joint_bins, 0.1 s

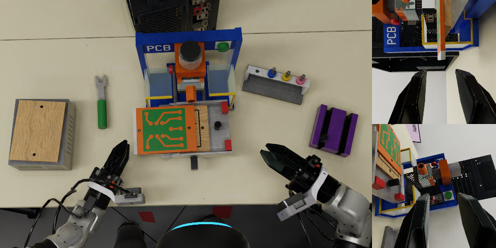R joints 3 -34 -25 -3 -6 -65 45, 242 -138 176, 56 83 4, 14 -14 98, 29. L joints -7 69 -53 -24 34 19 36, 272 139 77, 90 -43 -1, -1 0 -100, 31. Camera 70 13 938, 28 0 -96, 0 -100 0

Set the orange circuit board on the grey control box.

126 128 129 127 127 127 128 95 128 128 128 128 128 128 128 98
